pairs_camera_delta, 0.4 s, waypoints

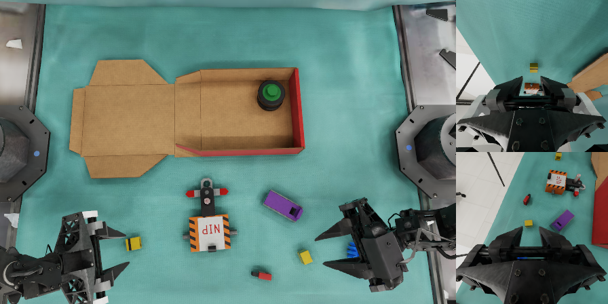R 189 187 592, -71 35 61, -30 -93 19, 40. L -206 186 586, 38 13 92, -21 -95 22, 45. Camera 680, 2 -21 -98

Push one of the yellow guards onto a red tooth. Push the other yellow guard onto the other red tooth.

R: position x=-25 y=+24 z=+41 rotation rx=-0.2 ry=-1.0 rz=-2.9 grip=+1 | L: position x=+9 y=+1 z=+48 rotation rx=+0.4 ry=-0.1 rz=-0.3 grip=+1
